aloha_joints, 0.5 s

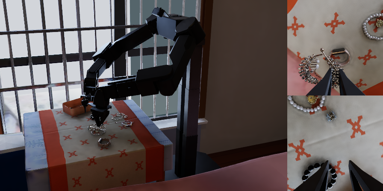R joints -57 16 84 -63 -49 22 55, 614 -26 70, 16 20 -97, 96 -27 11, 34. L joints 54 -40 -74 75 61 -6 -68, 614 249 112, 14 -4 -99, -66 -75 -6, 12. Torso joints 40. Base. Camera 911 1699 795, -32 -88 -34, -94 34 0
[0.948, -0.697, -1.283, 1.305, 1.056, -0.108, -1.182, 0.12, -1.004, 0.276, 1.472, -1.093, -0.859, 0.379, 0.961, 0.34, 0.040, 0.000, 0.000, 0.000]

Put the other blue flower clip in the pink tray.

[0.948, -0.697, -1.283, 1.305, 1.056, -0.108, -1.182, 0.04, -1.030, 0.115, 1.502, -0.931, -0.757, 0.524, 0.860, 0.36, 0.040, 0.000, 0.000, 0.000]
